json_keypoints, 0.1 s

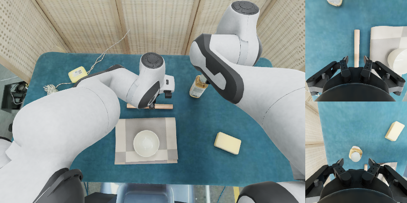R 659 -218 215, 0 0 -100, -100 -8 1, 85. L 556 12 94, -1 0 -100, -100 -9 1, 55. Camera 256 -20 862, 36 3 -93, 10 -99 0
{"right": {"points": [659.3, -217.5, 334.7, 710.9, -213.8, 214.4, 606.6, -222.4, 215.0]}, "left": {"points": [556.8, 11.8, 214.5, 518.5, 8.8, 94.8, 593.2, 15.6, 94.2]}}

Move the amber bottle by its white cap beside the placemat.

{"right": {"points": [660.8, -217.7, 315.2, 712.7, -213.6, 195.0, 608.2, -222.3, 195.3]}, "left": {"points": [556.6, 12.0, 214.5, 518.2, 9.0, 94.8, 593.3, 15.8, 94.3]}}
